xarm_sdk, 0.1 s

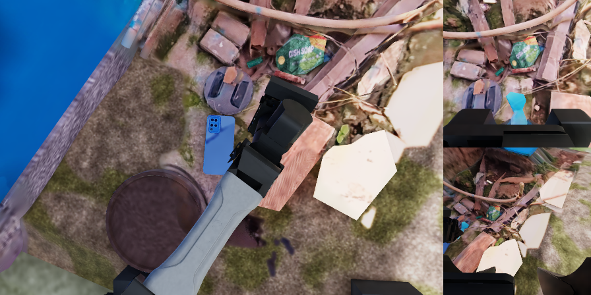R 336 -304 336, 72 0 -69, -1 -100 -1, 73. L 480 -15 118, 58 -19 -79, -40 -91 -8, 27. Camera 420 37 760, -1 9 -100, 0 -100 -9
right.set_servo_cartesian([336.4, -303.7, 336.5, -178.9, -46.0, -1.2])
right.set_gripper_position(844)
left.set_servo_cartesian([479.7, -15.4, 117.8, -174.4, -37.2, -27.2])
left.set_gripper_position(310)

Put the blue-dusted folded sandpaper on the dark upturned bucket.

right.set_servo_cartesian([336.3, -303.7, 336.2, -178.9, -45.9, -1.2])
left.set_servo_cartesian([462.8, -10.0, 144.2, -175.1, -37.5, -26.0])
left.set_gripper_position(0)
